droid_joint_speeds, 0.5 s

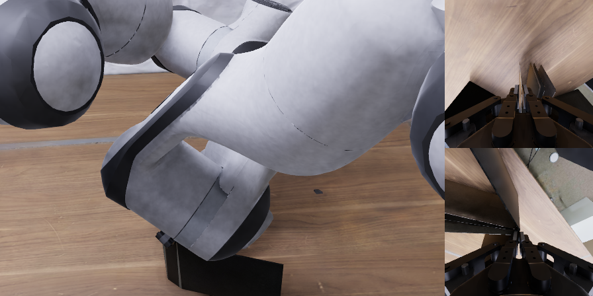R joints 31 -5 17 -156 78 178 58, 361 27 145, 30 36 -88, -74 67 2, 3. L joints -14 30 -24 -104 16 115 -44, 481 -78 122, -18 19 -97, -73 -69 0, 7. Camera -208 4 824, 75 -7 -66, -9 -100 0

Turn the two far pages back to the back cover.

[0.00, 0.00, 0.00, -0.01, 0.00, -0.01, 0.01, 1.00, 0.07, 0.02, 0.04, 0.06, -0.08, -0.03, -0.19, 0.92]
